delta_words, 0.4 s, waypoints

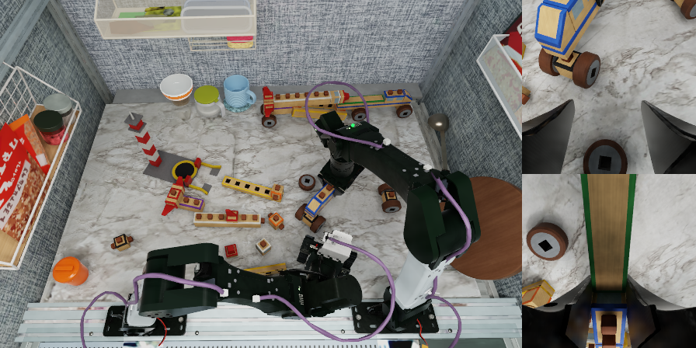R 184 774 442, 18 96 22, 73 2 -69, 32. L 150 786 280, 32 28 91, 94 5 -35, 69. Camera 859, -2 84 54, 100 2 0

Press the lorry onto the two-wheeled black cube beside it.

R down 5 near 2 tipaway 0 close 32 L right 0 tipaway 0 open 1
